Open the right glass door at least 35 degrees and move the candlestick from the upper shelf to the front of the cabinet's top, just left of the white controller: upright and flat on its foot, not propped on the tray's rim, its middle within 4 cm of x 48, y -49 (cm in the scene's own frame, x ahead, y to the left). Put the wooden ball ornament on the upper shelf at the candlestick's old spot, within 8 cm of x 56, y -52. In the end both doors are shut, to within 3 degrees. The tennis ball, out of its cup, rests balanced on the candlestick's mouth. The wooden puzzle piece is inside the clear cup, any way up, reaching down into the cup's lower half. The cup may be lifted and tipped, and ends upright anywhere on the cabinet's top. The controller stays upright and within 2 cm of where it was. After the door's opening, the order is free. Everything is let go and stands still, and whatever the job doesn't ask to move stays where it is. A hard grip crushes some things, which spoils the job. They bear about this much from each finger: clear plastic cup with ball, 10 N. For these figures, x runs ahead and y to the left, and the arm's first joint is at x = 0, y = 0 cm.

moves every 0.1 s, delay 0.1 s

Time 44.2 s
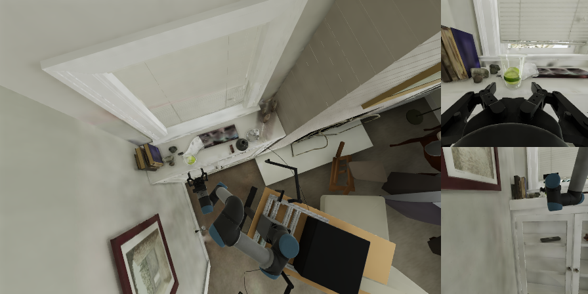C579 R454834276467514593594500533085

R489505528
R488507533
R487509535
R489509534
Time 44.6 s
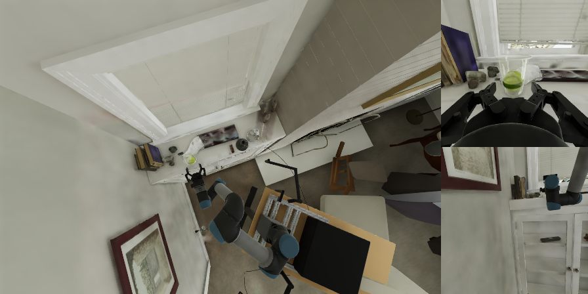C579 R450835286467514594594500533085

R490508532
R491507530500500500500
R494496520507500502500
R497485511513500504500
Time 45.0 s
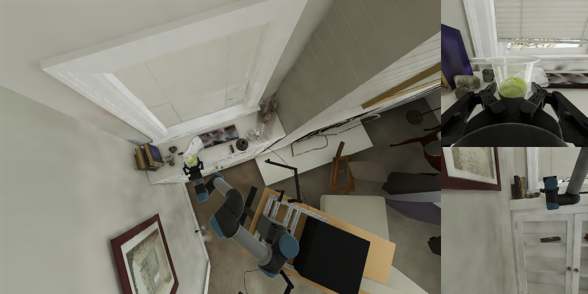C579 R446835297467512594594500533085

R500481503511500503500
R500484502505500502500
R501488501
R501487501
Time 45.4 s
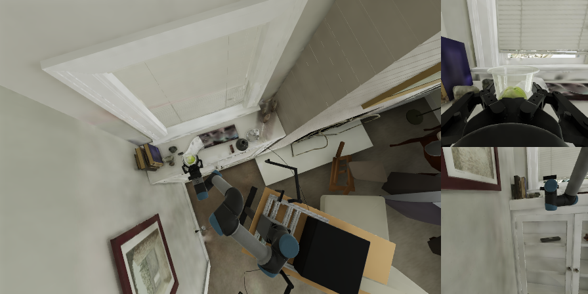C579 R445828299467500594594500533085

R501492500
R501497500
hold
hold
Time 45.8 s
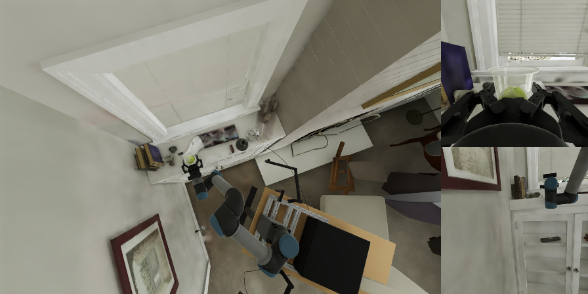C579 R445825299467500594594500533085

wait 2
R501491500
R501482501
R508474506497498505500
R514474510495497510500
R525482518491494518500
